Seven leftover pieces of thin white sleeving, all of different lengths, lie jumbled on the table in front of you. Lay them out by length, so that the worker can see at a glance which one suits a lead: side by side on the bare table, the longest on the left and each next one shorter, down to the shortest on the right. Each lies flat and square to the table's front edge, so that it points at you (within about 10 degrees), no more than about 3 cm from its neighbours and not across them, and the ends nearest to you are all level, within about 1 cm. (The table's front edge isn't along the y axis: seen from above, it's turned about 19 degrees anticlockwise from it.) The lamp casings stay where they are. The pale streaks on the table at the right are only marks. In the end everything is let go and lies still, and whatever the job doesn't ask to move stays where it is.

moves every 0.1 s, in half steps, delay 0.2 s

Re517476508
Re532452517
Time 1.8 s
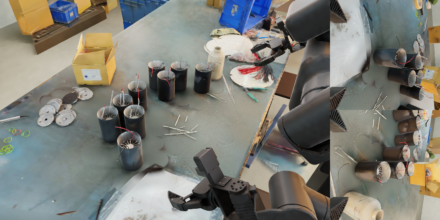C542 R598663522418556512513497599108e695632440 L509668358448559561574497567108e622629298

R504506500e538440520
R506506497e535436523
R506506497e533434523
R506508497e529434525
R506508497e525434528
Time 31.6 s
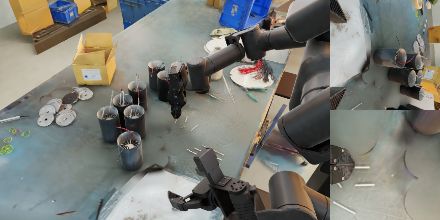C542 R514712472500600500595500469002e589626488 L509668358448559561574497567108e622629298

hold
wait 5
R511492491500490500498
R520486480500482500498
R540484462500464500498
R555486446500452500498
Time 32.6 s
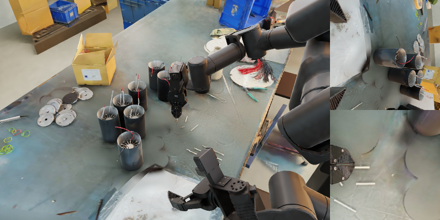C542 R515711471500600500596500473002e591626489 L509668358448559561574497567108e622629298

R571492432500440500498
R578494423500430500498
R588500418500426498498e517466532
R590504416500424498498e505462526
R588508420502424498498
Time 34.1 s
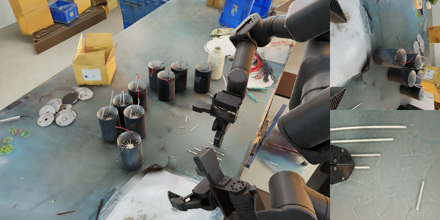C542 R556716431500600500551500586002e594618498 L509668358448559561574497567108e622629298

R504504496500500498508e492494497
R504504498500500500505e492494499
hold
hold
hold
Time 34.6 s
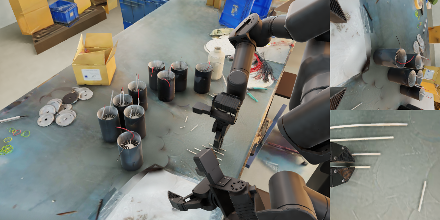C542 R556717431500600500552500586009e594617497 L509668358448559561574497567108e622629298

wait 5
R500486498
R500472498
R493468509500490500506
R486472522500480500506
R474476537500464500505
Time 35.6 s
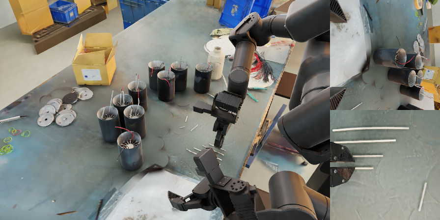C542 R557714430500600500549500587010e593615498 L509668358448559561574497567108e622629298

R463478550500452500500
R453482565502440502500
R447484572504432502500
R444490576504428502500
R444494576502424502500
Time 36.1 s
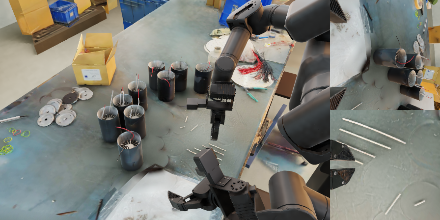C542 R550709439501600498507502600015e589604499 L509668358448559561574497567108e622629298

R447502574504428502500
R451504567504434502500
R461508552502444500500
R468512544502454500500
R481516530502468500500
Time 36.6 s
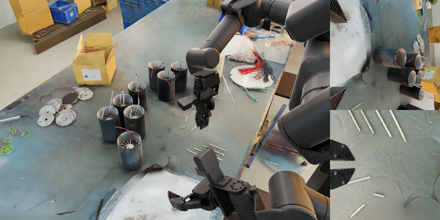C542 R538710456500600499443501583015e582594495 L509668358448559561574497567108e622629298

R490518521500480500500
R497512508500490500500
R500504504
hold
hold
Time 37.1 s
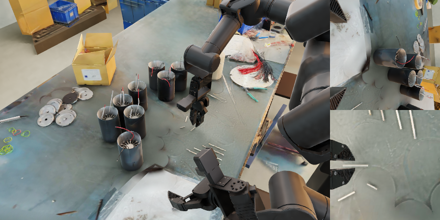C542 R534713462500600500427500568015e580593494 L509668358448559561574497567108e622629298

hold
R500508496
R501516488
R503522490
R504522496
R502518502
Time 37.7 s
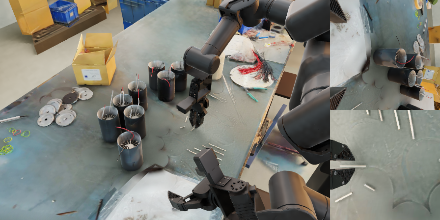C542 R533715460500600500427500568015e579594493 L509668358448559561574497567108e622629298

R504514500
R502508498500502498485
R502504500500502500485
R502502500500502500491
hold
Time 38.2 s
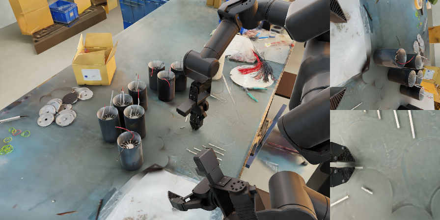C542 R533718460500600500427500568006e579596492 L509668358448559561574497567108e622629298

hold
hold
R502492502
R502484500
R498470502
R496462502
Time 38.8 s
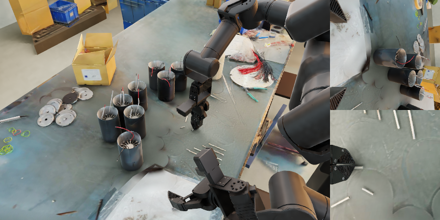C542 R534717460501600500428500569002e579595492 L509668358448559561574497567108e622629298

R496474502
R496490500e505502506
Re504508504
hold
hold
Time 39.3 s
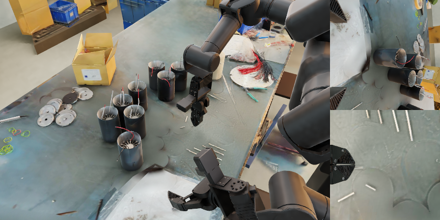C542 R534712460500600500428500569002e580593493 L509668358448559561574497567108e622629298

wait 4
R508494495500508500498
R513486491500516500498
R522484478498528500498
R527484471498540500498
R540490462498554498498
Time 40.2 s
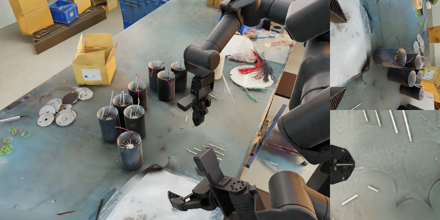C542 R536710459500600501434500575002e581594495 L509668358448559561574497567108e622629298

R546494455500564500498
R557502450500572498498
R563506447498576498498
R567512447498574498498
R567514445498572498498
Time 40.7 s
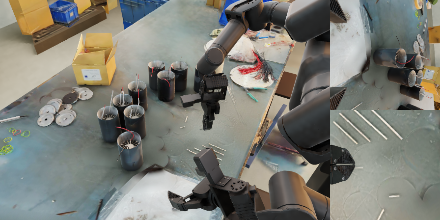C542 R546707448499600501485499599002e589602499 L509668358448559561574497567108e622629298

R559518448496564498498
R555522452496556498498
R541524466498540498498
R531524473498526498498
R515524488500514498498
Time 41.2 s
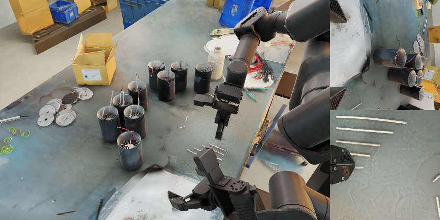C542 R559711437499600500543500590002e600614503 L509668358448559561574497567108e622629298

R509524493e487502493
R502520498e485494495
R498512502
R498506502500500500514
R498502502500500500508
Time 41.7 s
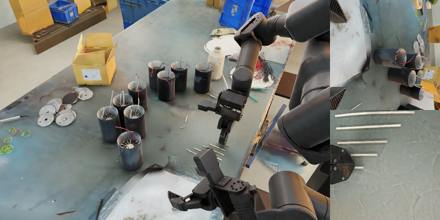C542 R562717434500600500551500586002e600618501 L509668358448559561574497567108e622629298

R498502502500500500505
hold
hold
hold
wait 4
R500486500
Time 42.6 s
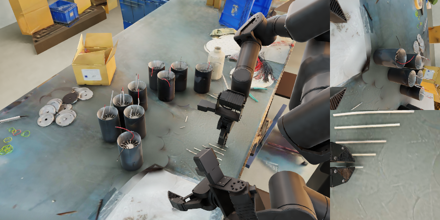C542 R562717434500600499551500586009e600618501 L509668358448559561574497567108e622629298

R500472500
R489468507500508502506
R480472518500518502506
R466476536500534500505
R453476549500546500500e505482512
R438482565500558502500e505484510
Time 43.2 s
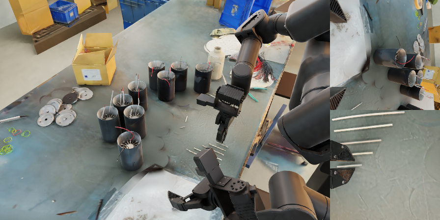C542 R559712437500600499559500581014e601616503 L509668358448559561574497567108e622629298

R429484574502566502500
R426490580502572502500
R426496578500572500500
R429502576500572500500
R429506570500570502500
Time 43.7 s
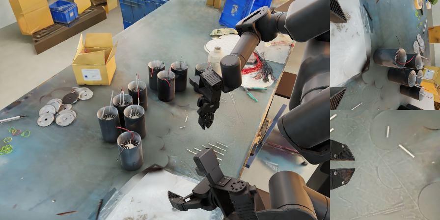C542 R543708455500600500593500536015e602615504 L509668358448559561574497567108e622629298

R438514559498560500500
R445518554498552500500
R462520538500538500500e493544471
R474522523500526500500e497544472
R494520501498514498500
